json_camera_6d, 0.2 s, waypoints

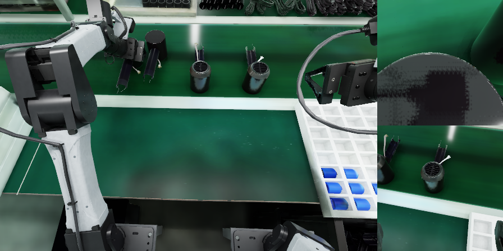R 287 -103 371, -13 -42 90, 98 -17 7, 98. L -215 -278 710, 16 -20 97, 97 19 -12, 97. Camera 571, -1 -45 -89
{"right": {"position": [0.287, -0.103, 0.371], "rotation": [-0.122, -0.894, -0.431, 0.984, -0.167, 0.069], "gripper": 0.098}, "left": {"position": [-0.215, -0.278, 0.710], "rotation": [0.157, -0.962, -0.224, 0.975, 0.188, -0.123], "gripper": 0.097}}

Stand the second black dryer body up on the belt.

{"right": {"position": [0.287, -0.103, 0.371], "rotation": [-0.122, -0.894, -0.431, 0.984, -0.167, 0.068], "gripper": 0.098}, "left": {"position": [-0.217, -0.281, 0.710], "rotation": [0.153, -0.959, -0.238, 0.977, 0.183, -0.113], "gripper": 0.098}}
